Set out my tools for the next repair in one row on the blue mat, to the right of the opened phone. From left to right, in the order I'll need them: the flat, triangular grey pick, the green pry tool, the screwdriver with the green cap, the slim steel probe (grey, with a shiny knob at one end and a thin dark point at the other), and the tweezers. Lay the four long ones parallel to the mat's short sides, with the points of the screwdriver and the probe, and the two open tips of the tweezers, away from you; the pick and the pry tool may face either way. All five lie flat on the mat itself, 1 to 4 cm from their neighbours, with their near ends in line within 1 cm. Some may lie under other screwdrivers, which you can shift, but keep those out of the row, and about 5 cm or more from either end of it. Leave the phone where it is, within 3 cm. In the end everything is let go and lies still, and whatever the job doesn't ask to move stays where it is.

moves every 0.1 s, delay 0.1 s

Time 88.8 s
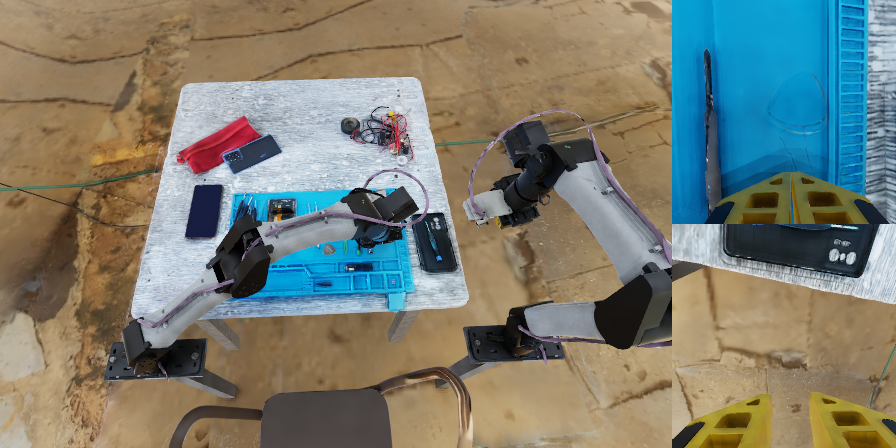C560 R589676359496599516471484594019 L532713369526589538595470505000

L503468503503500495500
L489464504502499497527
L475460505501498500527
L462457504500498502520
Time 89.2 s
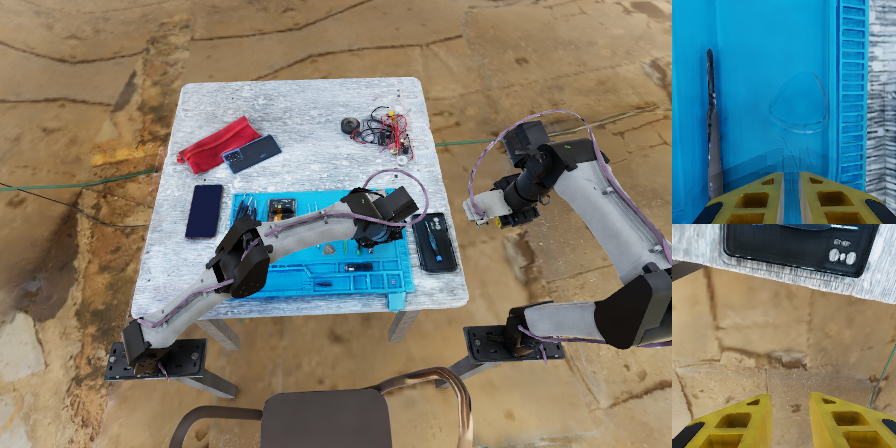C560 R589676359496599516471484594019 L530712368526589538595470506017

L455460506500497504500
L450468508499497505500
L449476507499498507500
L462483504499499506500
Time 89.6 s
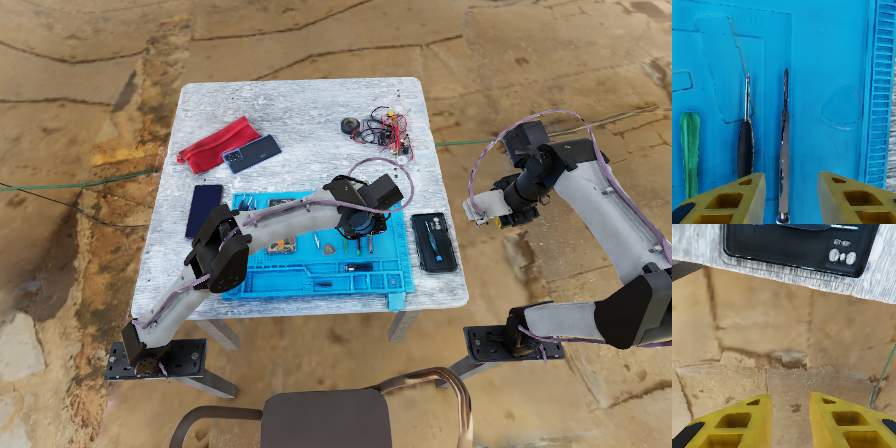C560 R589676359496599516471484594019 L518704369520591536596475510027

L462485503499500506500
L460485503499500506500
L454486502499499507500
L462482504500499505500
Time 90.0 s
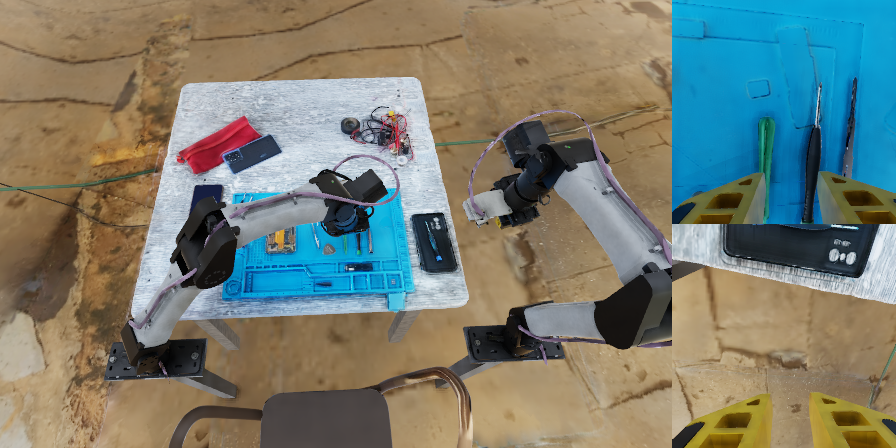C560 R589676359496599516471484594019 L507705370511594533598484512027

L468485504501499504500
L473489503501500503500
L474493502501500503500
L477492504502500502500
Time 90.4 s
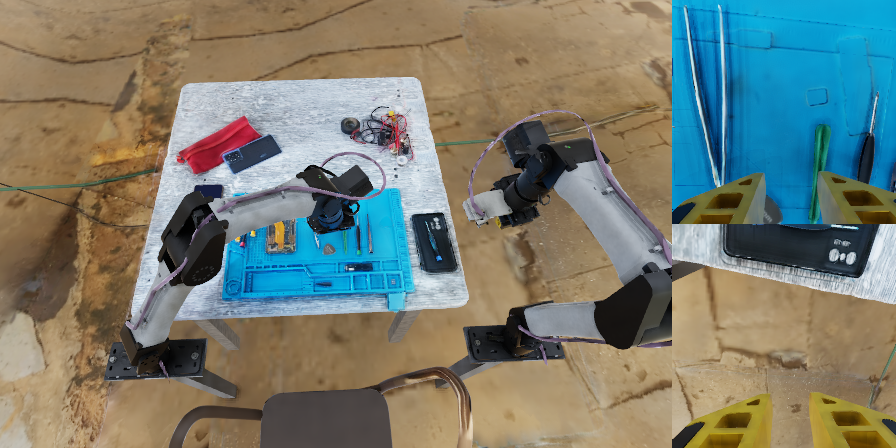C560 R589676359496599516471484594019 L498706370506595530598489514027

L482490505503500501500
L486487505504500500500
L488486506504500500500
L487486506504500500500
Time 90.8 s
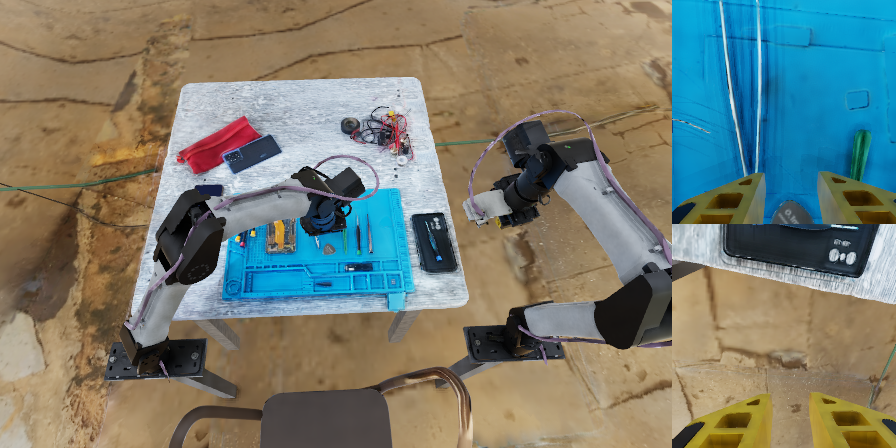C560 R589676359496599516471484594019 L493708370503596529599493515027

L486487507504500500500
L486487506504500501500
L489485506504500500500
L492484506504500500500
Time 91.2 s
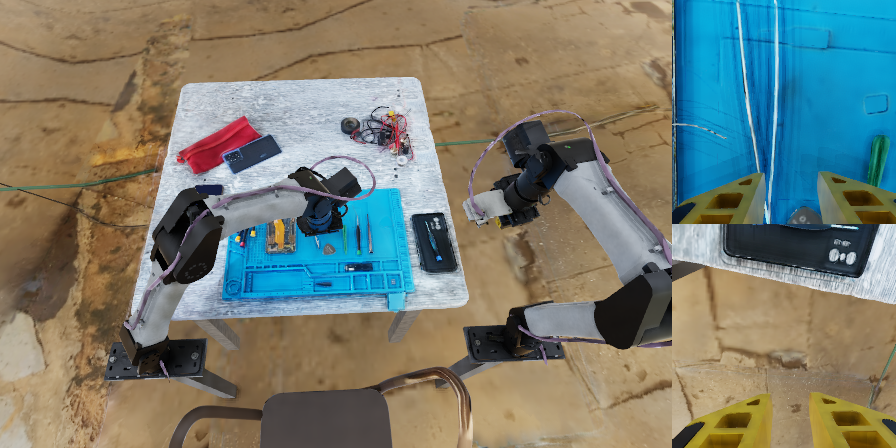C560 R589676359496599516471484594019 L491709370501596528599494516027

L493484505504500500500
L493484505504500500500
L493484505504500499500
L494484505504500499500
L494485505504500499500
L497490504503500500500
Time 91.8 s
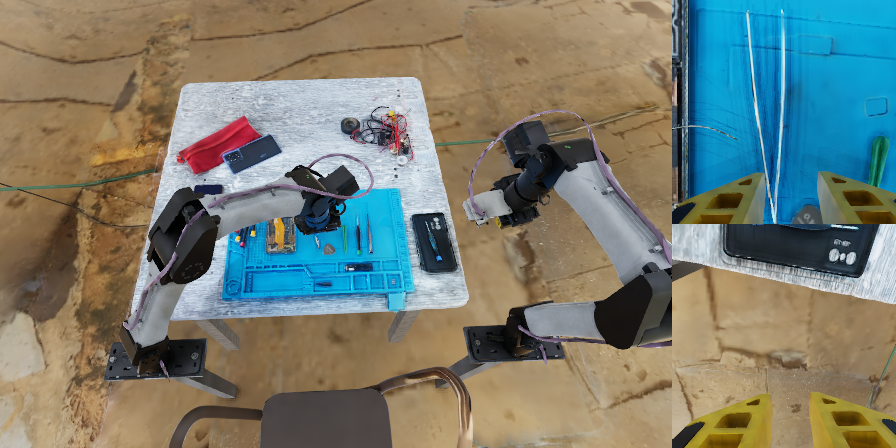C560 R589676359496599516471484594019 L489707371502595530599493515027

L498497501
L499503499
L499504498
L500504498
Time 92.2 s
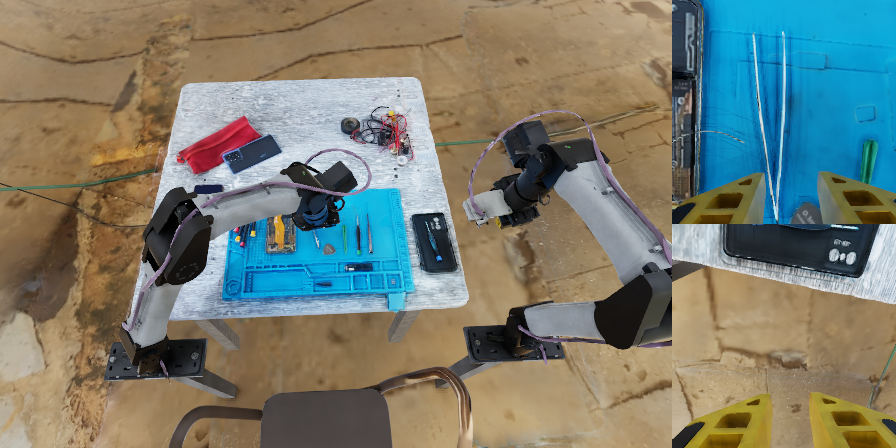C560 R589676359496599516471484594019 L489704372502595532599492515027

L500503499
L501502499
L501502499
L501502499
L501502499
L501502499
L501502499
L501502500
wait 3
L499509502499500501500
L498516503497500503500
L498517502497500503500
